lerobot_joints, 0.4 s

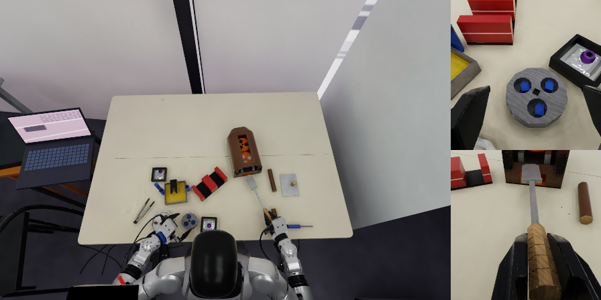R joints 40 -46 -12 -35 40 4 15, 207 -201 78, 87 36 -33, 37 -93 -1, 17. L joints 39 65 4 -32 -38 -3 -27, 176 151 58, 59 -66 -47, -75 -67 0, 79. Camera 29 -30 1069, 43 1 -90, 0 -100 0
{"right_j1.pos": 40.1, "right_j2.pos": -45.6, "right_j3.pos": -12.0, "right_j4.pos": -35.3, "right_j5.pos": 40.0, "right_j6.pos": 4.4, "right_j7.pos": 14.6, "right_grip.pos": 21, "left_j1.pos": 38.6, "left_j2.pos": 65.0, "left_j3.pos": 4.2, "left_j4.pos": -31.6, "left_j5.pos": -38.4, "left_j6.pos": -3.2, "left_j7.pos": -26.6, "left_grip.pos": 100}

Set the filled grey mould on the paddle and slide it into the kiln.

{"right_j1.pos": 39.9, "right_j2.pos": -45.5, "right_j3.pos": -12.4, "right_j4.pos": -35.1, "right_j5.pos": 40.0, "right_j6.pos": 3.9, "right_j7.pos": 14.9, "right_grip.pos": 0, "left_j1.pos": 38.6, "left_j2.pos": 65.0, "left_j3.pos": 4.2, "left_j4.pos": -31.6, "left_j5.pos": -38.4, "left_j6.pos": -3.2, "left_j7.pos": -26.6, "left_grip.pos": 100}
